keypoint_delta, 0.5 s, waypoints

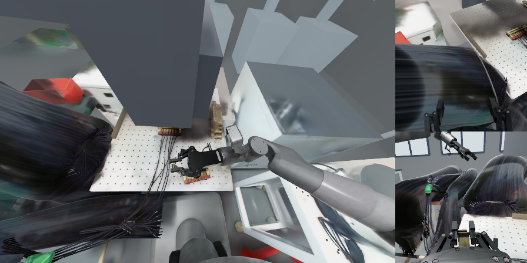R -28 316 80, -97 -8 -24, -24 0 97, 18. L -498 223 30, 32 58 75, 92 1 -40, 70. Camera 453, 9 85 52, 99 -11 0

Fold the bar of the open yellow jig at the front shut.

R524519507505461506507462497
